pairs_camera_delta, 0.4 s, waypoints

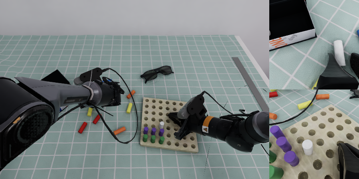R 131 93 608, -62 -10 78, 69 -55 47, 0. L -149 28 671, -38 6 92, 83 -42 37, 29. Camera 554, 2 -63 -78

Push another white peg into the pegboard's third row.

R: position x=+1 y=+4 z=+2 rotation rx=-1.2 ry=+0.7 rz=-0.8 | L: position x=-3 y=-2 z=+1 rotation rx=+0.0 ry=-0.4 rz=-0.4 grip=-29
